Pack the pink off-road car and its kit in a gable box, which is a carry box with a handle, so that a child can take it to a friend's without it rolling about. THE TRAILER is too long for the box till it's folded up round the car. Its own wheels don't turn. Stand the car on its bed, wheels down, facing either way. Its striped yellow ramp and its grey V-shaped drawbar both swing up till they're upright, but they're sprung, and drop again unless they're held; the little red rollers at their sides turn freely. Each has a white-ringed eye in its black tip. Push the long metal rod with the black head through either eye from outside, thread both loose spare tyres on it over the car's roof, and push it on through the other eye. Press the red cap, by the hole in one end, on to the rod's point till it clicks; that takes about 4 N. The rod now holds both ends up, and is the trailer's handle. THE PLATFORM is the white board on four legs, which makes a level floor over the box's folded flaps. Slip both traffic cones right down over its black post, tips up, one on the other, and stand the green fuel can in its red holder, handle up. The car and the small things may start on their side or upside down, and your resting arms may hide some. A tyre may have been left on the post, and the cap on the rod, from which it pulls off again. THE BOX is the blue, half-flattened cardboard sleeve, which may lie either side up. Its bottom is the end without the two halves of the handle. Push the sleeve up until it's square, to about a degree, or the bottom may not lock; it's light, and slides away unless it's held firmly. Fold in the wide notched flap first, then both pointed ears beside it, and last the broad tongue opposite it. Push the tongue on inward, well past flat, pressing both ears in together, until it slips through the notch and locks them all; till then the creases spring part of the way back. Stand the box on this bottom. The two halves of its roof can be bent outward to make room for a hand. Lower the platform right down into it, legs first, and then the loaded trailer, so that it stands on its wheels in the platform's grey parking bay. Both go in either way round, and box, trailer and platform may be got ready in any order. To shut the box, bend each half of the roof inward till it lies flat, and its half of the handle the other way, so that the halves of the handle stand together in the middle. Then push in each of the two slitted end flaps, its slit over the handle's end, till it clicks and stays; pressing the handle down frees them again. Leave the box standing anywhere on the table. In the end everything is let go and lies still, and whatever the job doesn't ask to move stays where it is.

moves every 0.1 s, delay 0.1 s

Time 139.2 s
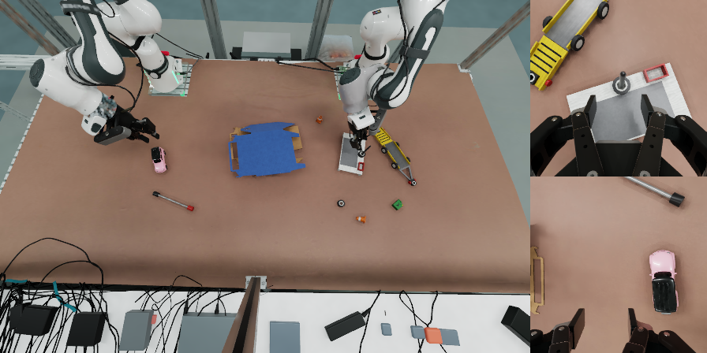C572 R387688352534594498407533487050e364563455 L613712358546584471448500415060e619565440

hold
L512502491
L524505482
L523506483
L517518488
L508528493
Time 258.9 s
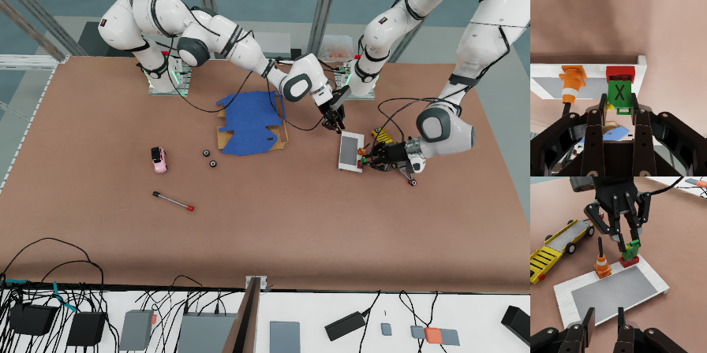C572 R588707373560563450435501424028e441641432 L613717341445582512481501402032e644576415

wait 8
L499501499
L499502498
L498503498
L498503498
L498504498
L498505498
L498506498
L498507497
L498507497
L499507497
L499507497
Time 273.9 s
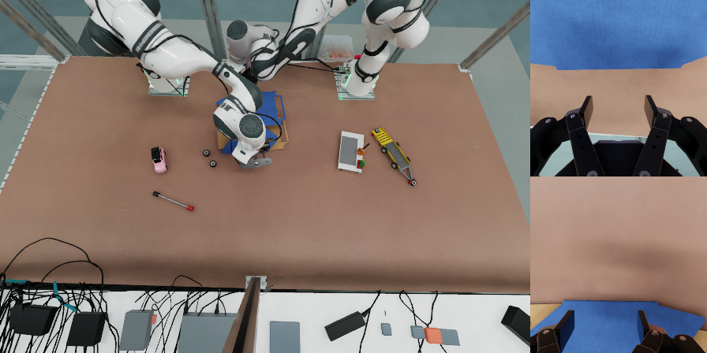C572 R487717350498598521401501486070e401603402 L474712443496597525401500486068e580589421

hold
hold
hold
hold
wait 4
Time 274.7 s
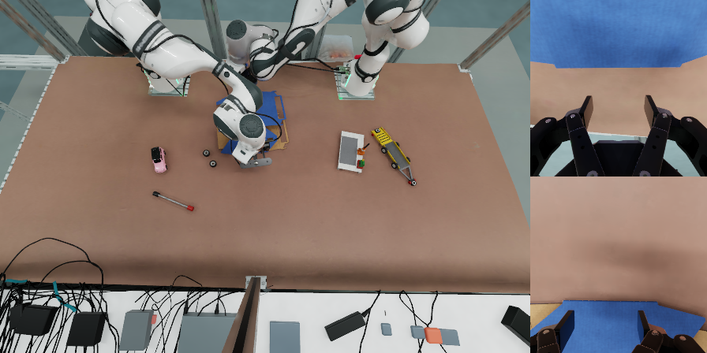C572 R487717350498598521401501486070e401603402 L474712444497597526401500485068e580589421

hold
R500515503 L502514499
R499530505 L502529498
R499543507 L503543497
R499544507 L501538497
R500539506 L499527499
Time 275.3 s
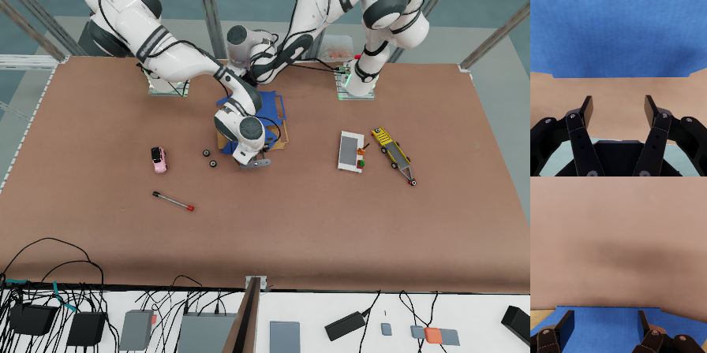C572 R486724352498598520401501486070e402604401 L475718443498597526401502486068e578592419

R501529504 L498513500
R502521503 L497502499
R502512501 L497498491
R501506500 L498498485
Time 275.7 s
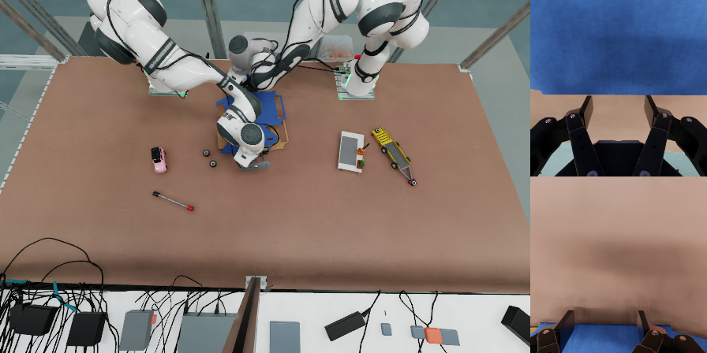C572 R486734353498598521401501486070e404608399 L475724443498596528401502485068e576595417

R501502499 L501494479
L503490477
L506482475
L509476473
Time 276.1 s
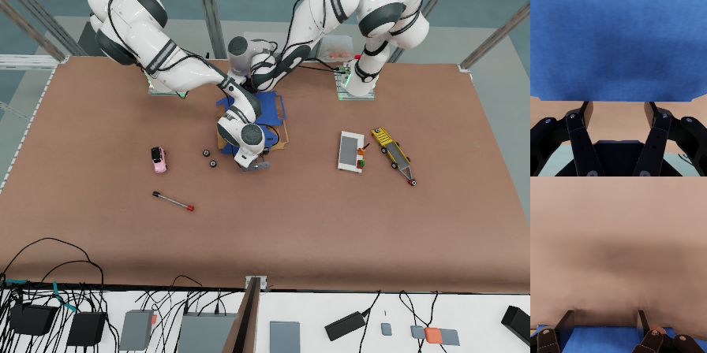C572 R486734353498598521401501486070e404609399 L474723439496596527401501483068e577595417

L511472471
L512471471
R501501501 L513473468
R501502502 L513476467
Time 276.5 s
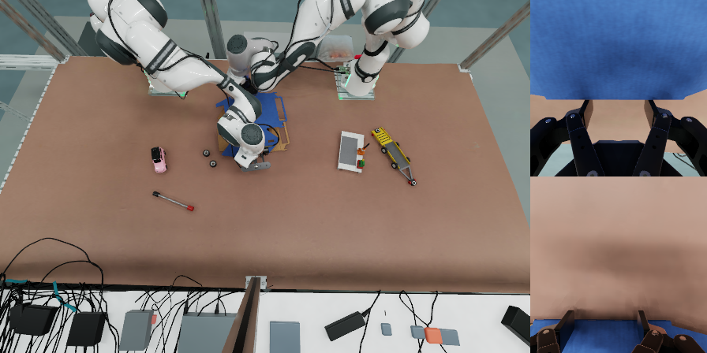C572 R486734353498598520401501486070e404609399 L474717432497597524401501483068e580593416

R500502503 L512482473502502500500
R500503504 L512487474502503500500
R500503504 L511491477502503500500
R500503505 L511492480502502501500
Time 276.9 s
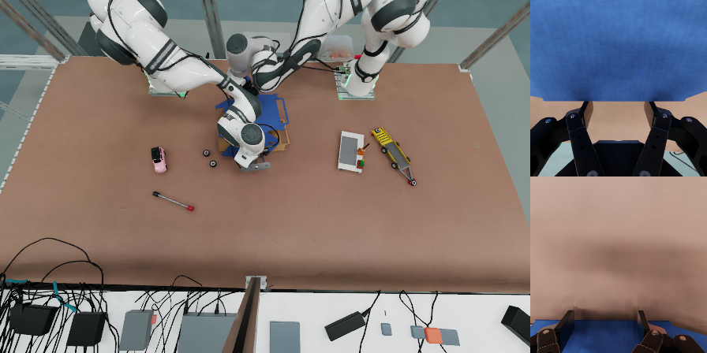C572 R487734352498598519401501486070e404609399 L475712425497597524401501484068e582591415

R500503505 L510493483502502501500
R500503505 L510493485503502501500
R500503505 L510493486503502500500
R500502505 L510493487503502500500
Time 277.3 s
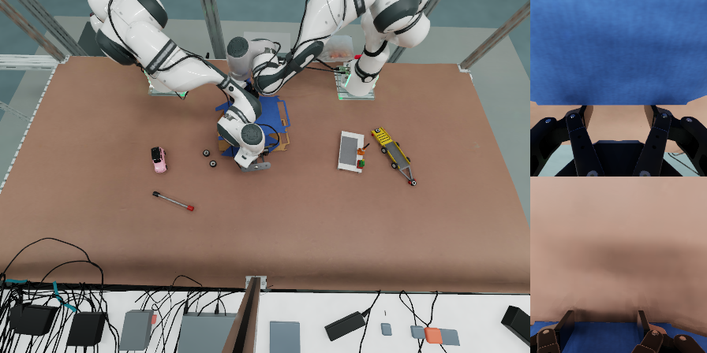C572 R486734352498598520401501486070e404609399 L476712421496597524401500484068e583591414

R501500503 L509493488503502500500
R501498502 L509494490503502500500
R501498502 L508495493503501500500
R501498502 L507495496
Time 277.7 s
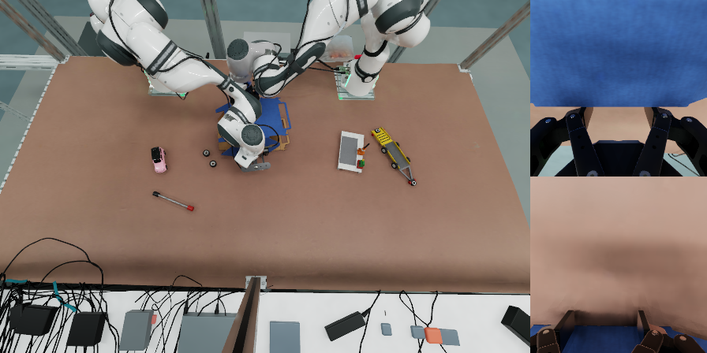C572 R486735353498598520401500486071e404610399 L476711417497597524401501484068e584591414

R501498502 L507496497503501500500
R501498502 L507496498503502500500
R501498502 L507496498503502501500
R501498502 L507496498503502501500
R501498502 L506496498
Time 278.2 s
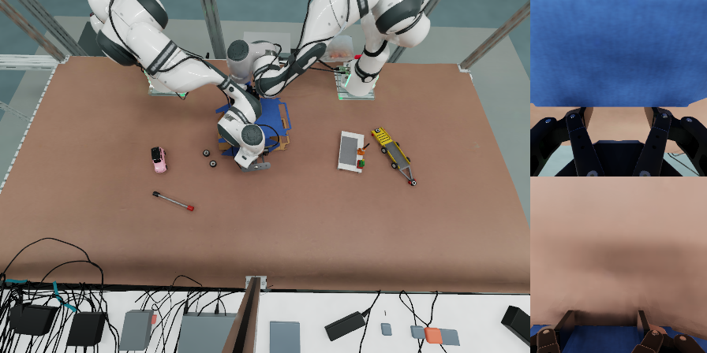C572 R486735353498598520401500486070e404610399 L477711417497597525401501485068e584591413

R501498502 L506496499
R501498502 L505497500
R500498501 L504498502
R500498501 L504500502
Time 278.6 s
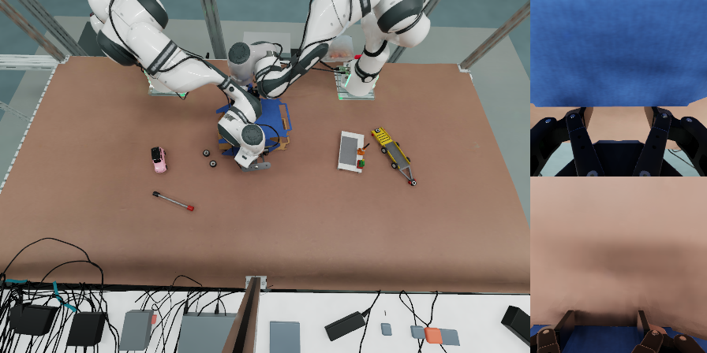C572 R487735353498598520401500486070e404610399 L477710416496596526401500486068e585590414

L503501502
L502501502
R499498499
R499498499
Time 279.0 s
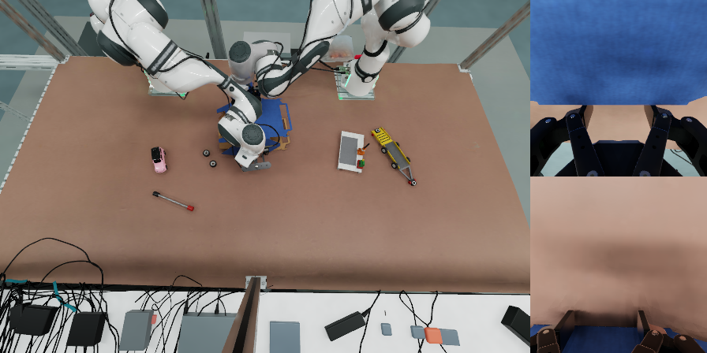C572 R487735353498598520401500486070e404610399 L479710417497596526401501486068e585589414

R499498499
R499498499 L498501500
R499498499 L498501500
R499498499
R499498498
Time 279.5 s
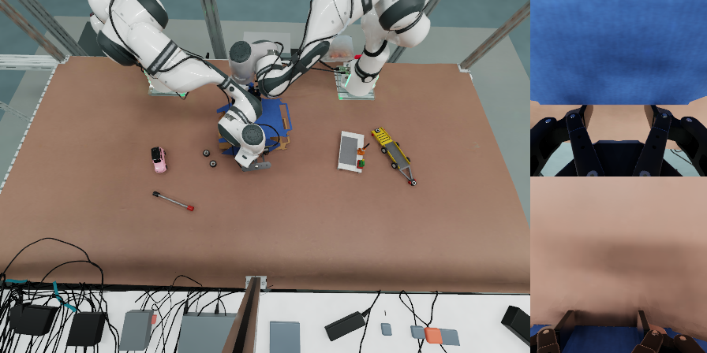C572 R487735354498598521401501486070e404610399 L479710417497596526401501486068e585589414

R499498498
R499498498 L499500497
R499498498 L500500494
R499498498 L500500492
R499498498 L501500490
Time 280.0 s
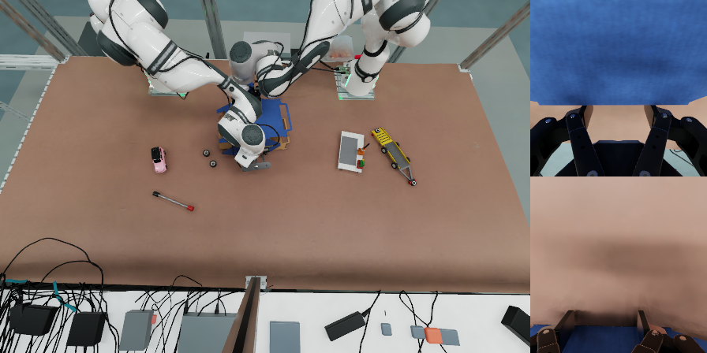C572 R487735354498598521401501487070e404610399 L479710416496596526401500486068e586589414

R500498498 L501500489
R500498499 L500500489
L500500492
L499500495
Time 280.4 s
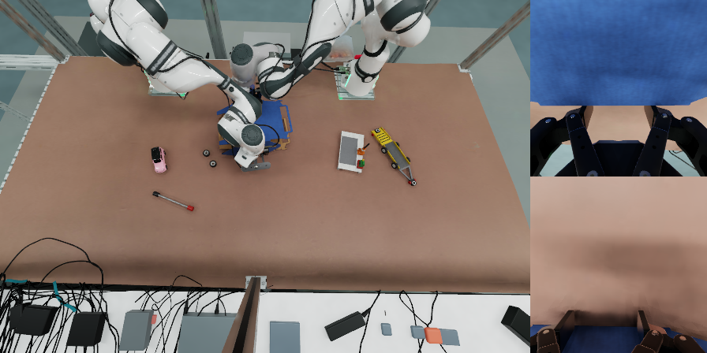C572 R487735353498598521401501487070e404610399 L479710414496597526401500485068e586589414

L498499497
L498499498
L497499498
L497499499
R501478493 L496479506
R502457485 L496459514
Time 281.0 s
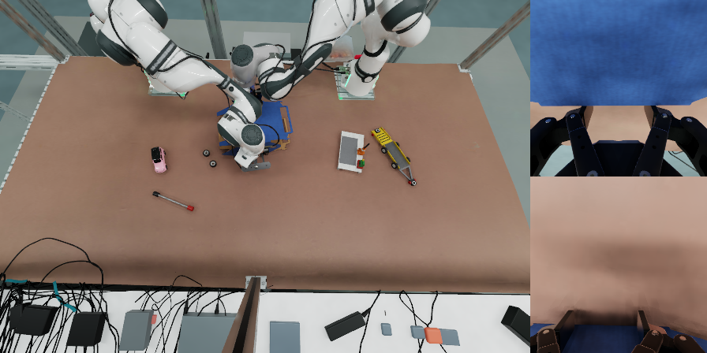C572 R487734353498598521401501486070e404609399 L479710413496597526401500485068e587589414

R503444483 L501454511500497500500
R504441484 L509456505499494501500
R503445488 L517464497498491502500
R502465492 L520479496498492501500
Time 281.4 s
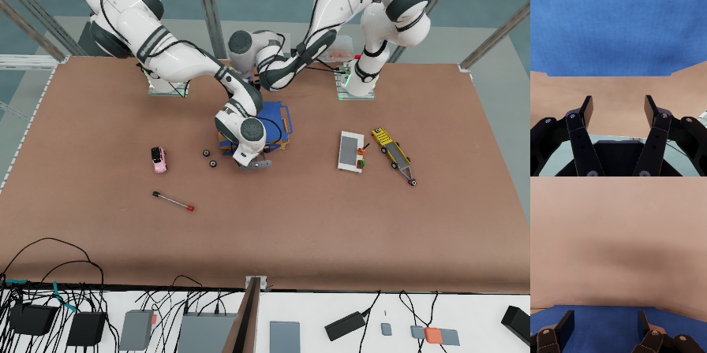C572 R487721350497598521401500486070e403605401 L477699414494596526401498484068e588585417

R502468494500501500489 L525489493499489501500
R502468495500501500489 L526495492499487503500
R502462495500501500489 L527498490499484504500
R502468495 L524499494499487503500
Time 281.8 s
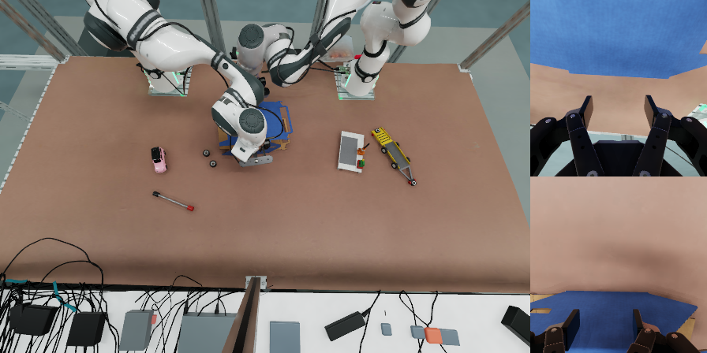C572 R487707348497598520401500485060e401600404 L482693410488596525404495473068e595579422

R502465498500501499483 L528498491498487503500
R502463502500501499483 L529497489498486504500
R502459504501501499483 L533496486498484505500
R502468502 L529498490498488504500
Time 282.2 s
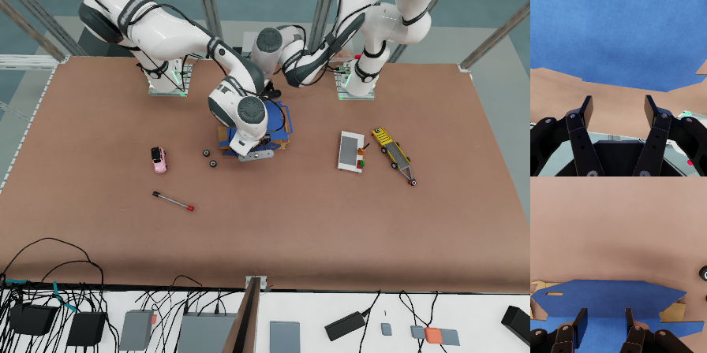C572 R487696349497598520401500485043e400596406 L488692405481595523409491460068e601574426

R502477502500509498500 L533499486498486505493
R502487503499516496500 L535498484499482506493
R501494504499523495494 L538499481500478508491
R499498504498527494494 L543500478499477507500
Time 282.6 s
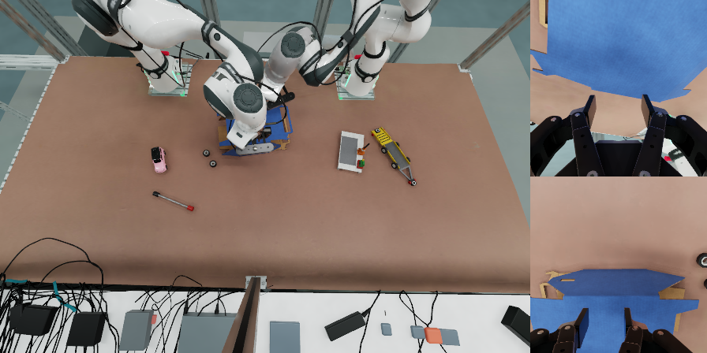C572 R489687351501598522400503492042e398592409 L495691399470593522418486445061e606570433

R498499506498529494491 L545501476499476507495
R497498507499529494500 L545502476500476507500
R497498508500529494495 L545502476502477508495
R497498508500530494500 L545503476503477508500
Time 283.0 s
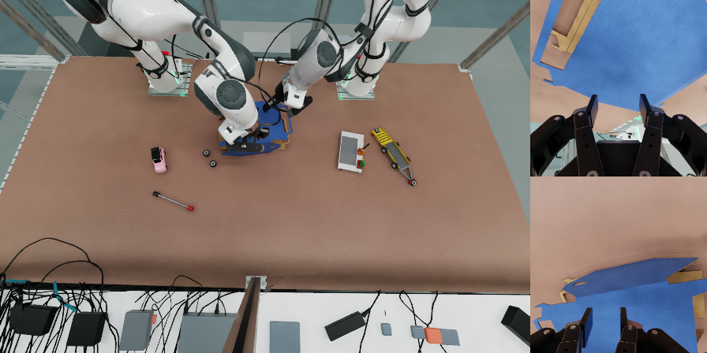C572 R490686353513597521402509517033e394586413 L506690391455588515436480426056e610566442

R497499508501530494500 L544505475504477508500
R497500509501530494500 L543506476505478508500
R497500510502529494495 L540508478506478509500
R498500510503529494495 L538510480508479510500
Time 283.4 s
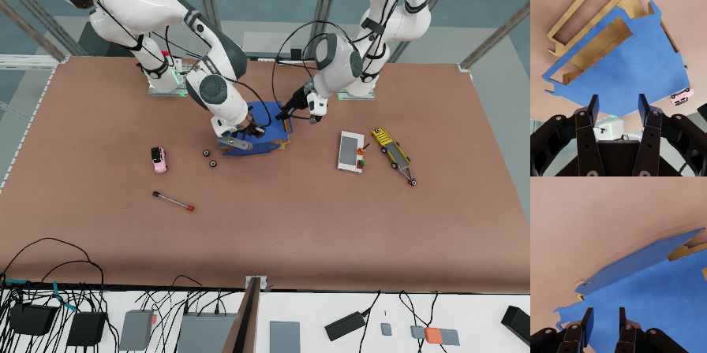C572 R490685356525595519411514543031e390581417 L517691382442581507458478412054e612565448

R498499509504528494493 L538514481509480510493
R498499508504528494500 L537518481510482510493
R497500505503522496500 L528515487509487508494
R497500505504522496500 L525521488510487509500
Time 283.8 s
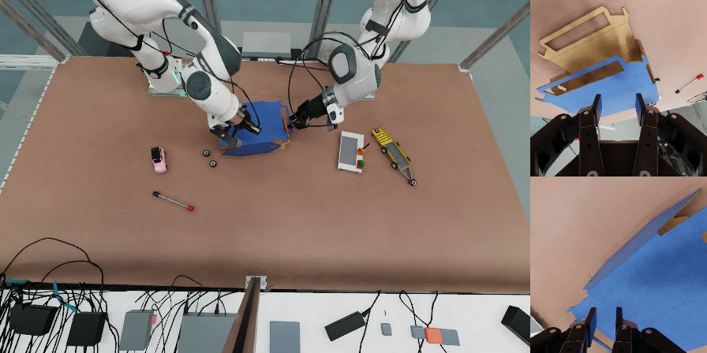C572 R491685359535592517425517564025e387577422 L528694373433574499480481404047e614565447

R498499505505523495500 L523527487512486511500
R499499502503519496500 L517525493510490509500
R498499503504520496495 L518532492511489510495
R499499504505523495495 L517535490513488512495
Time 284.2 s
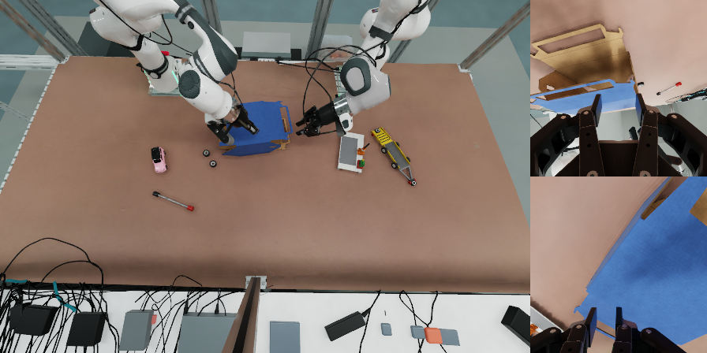C572 R491685362543589516439516577025e385575425 L536698368426567495496487401047e616566441

R499499504507525493493 L517541489514487513493
R498500505508526493500 L516547489514487514500
R496500504509524494500 L505553493511492510500
R496499502508522495500 L492555495508496507500
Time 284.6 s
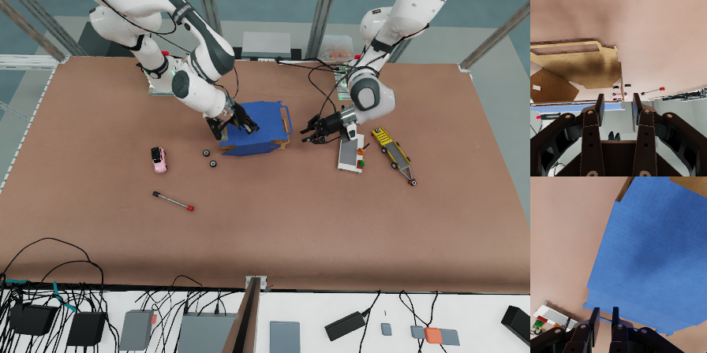C572 R492686364553584514457512590018e384573428 L542707364420559491510498401040e619569428

R496499501507520496500 L481554497506499504500
R497498500508521496495 L466543496504500502500
R498499501509521495495 L456534497503500501500
R497499500508518497500 L458524499503500499500
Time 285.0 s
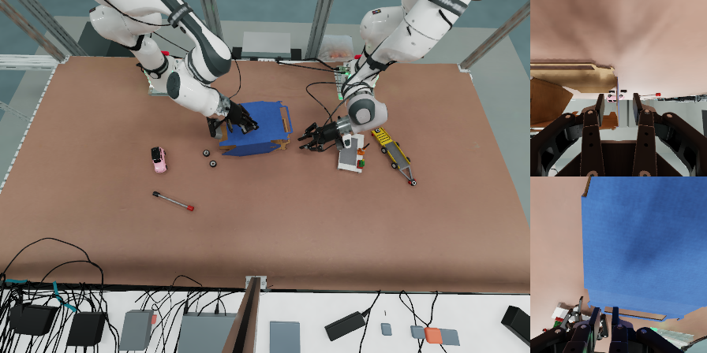C572 R492686366560579511475505597015e383572429 L539719361417555490513501401040e621577412

R497513502505513499487 L455518501503501499500
R497526505502509500487 L454516502503501498500
R498531506501506500488 L459514502503501499500
R500530503499503501500 L470514504503501499500
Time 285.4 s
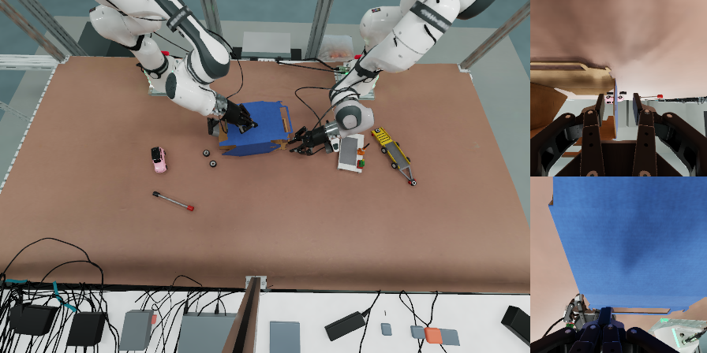C572 R491689368564576510486499599001e383572430 L528722359417555490513502401040e617582405

R502525497 L481513506503500499500
R504521492 L490512507503500499500
R505518491 L494511507
R505515491 L494510508
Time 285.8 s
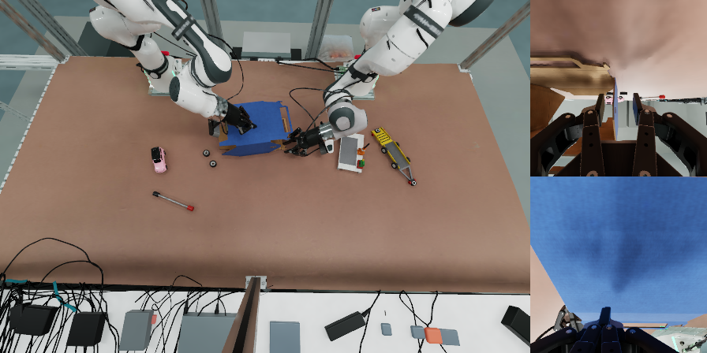C572 R490696370563577509486499599000e384573427 L523723359417555490513502401040e615584403

R506513491 L494509508
R507511491 L494508507
R507510491 L494506505
R508508491499503499500 L496503502
